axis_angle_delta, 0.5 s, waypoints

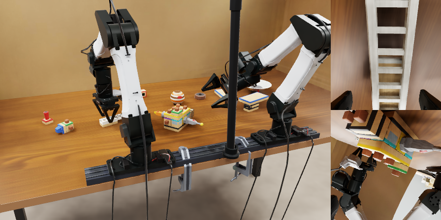R 204 -74 116, 17 89 -42, -94 2 -34, 95. L 338 301 33, 2 0 -100, -96 -27 -2, 64. Camera -722 420 517, 87 -30 -40, -33 -95 -1

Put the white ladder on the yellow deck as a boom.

right position: 0.0 0.0 0.0; rotation: 0.03 0.51 0.86 0.1; gripper: 9.6
left position: -0.3 -0.2 -1.3; rotation: -0.02 1.00 0.00 1.7; gripper: 6.5
